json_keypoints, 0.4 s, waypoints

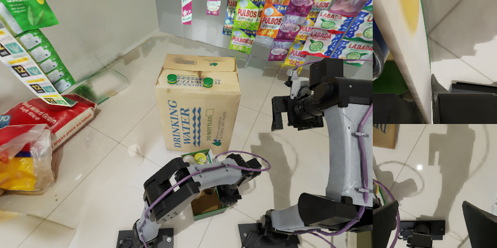R 271 -280 318, 50 -2 -87, -2 -100 1, 87. L 101 -81 45, -3 7 -100, 11 -99 -7, 5. Camera -81 65 797, 63 -1 -78, -5 -100 -2
{"right": {"points": [211.9, -277.2, 421.7, 272.7, -226.1, 317.0, 270.0, -333.1, 318.0]}, "left": {"points": [104.8, -89.5, 164.5, 102.3, -93.2, 43.9, 99.7, -68.9, 45.7]}}

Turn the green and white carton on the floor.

{"right": {"points": [211.9, -277.2, 421.8, 272.8, -226.1, 317.1, 270.1, -333.1, 318.1]}, "left": {"points": [102.7, -89.4, 165.9, 99.7, -90.9, 45.6, 97.6, -71.0, 47.0]}}
